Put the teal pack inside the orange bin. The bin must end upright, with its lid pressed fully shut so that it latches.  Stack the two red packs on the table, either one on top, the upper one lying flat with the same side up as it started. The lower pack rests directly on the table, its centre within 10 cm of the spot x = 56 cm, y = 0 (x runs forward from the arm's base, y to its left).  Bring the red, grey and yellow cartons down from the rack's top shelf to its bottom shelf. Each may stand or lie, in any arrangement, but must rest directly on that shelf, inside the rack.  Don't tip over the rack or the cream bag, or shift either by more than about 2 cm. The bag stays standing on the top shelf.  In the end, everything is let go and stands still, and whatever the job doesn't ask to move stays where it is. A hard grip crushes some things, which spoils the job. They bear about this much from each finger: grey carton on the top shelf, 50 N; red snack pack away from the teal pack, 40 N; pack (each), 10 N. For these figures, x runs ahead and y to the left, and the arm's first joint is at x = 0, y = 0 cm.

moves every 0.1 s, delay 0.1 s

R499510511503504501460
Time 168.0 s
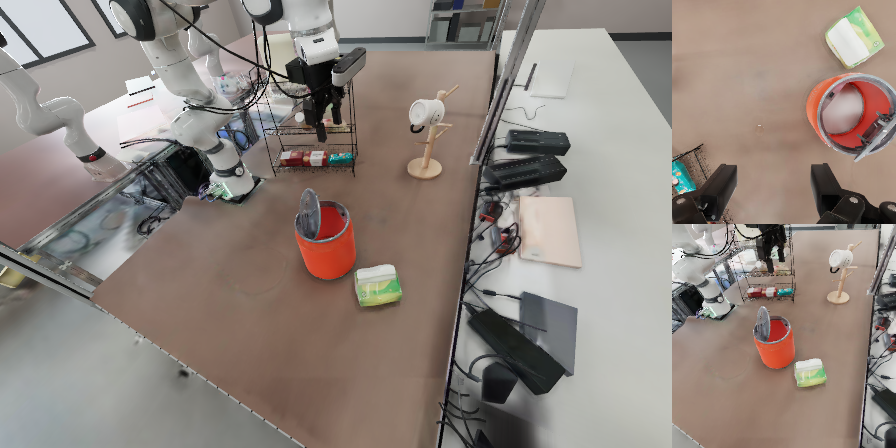C549 R485589407504600502452504413063e378519465

R497521522506509503460
R497526529508511504460
R498530535510513504460
R498531537511515504460
R498529535510514504460
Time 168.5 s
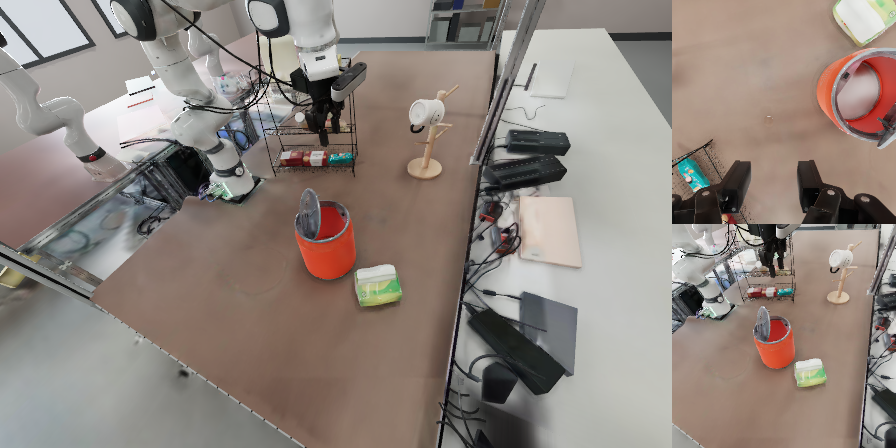C549 R484596414501600510443509418037e378519465

R498529535510515504466
R498530536510515504473
R498528535509515504480
R498530535509515504487
R498530537510516504494
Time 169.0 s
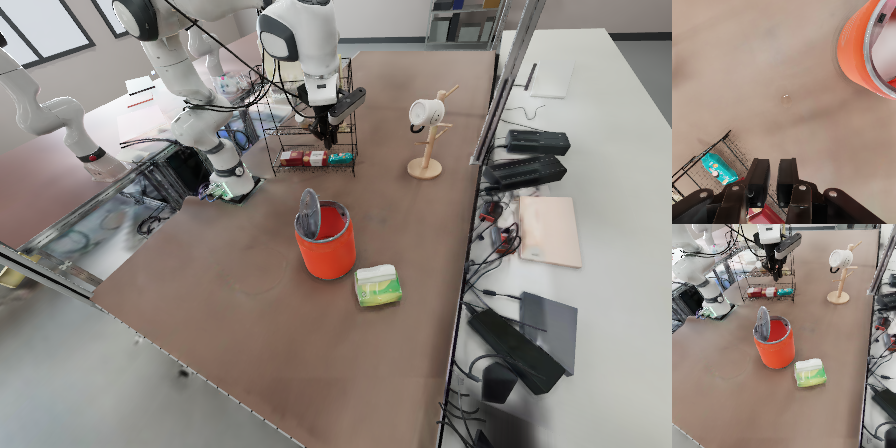C549 R483608426497597523430514430004e379519465

R498528535509515504500
R498529535509515504500
R498530536510515504500
R498528535509515504500
R498529535510515504500
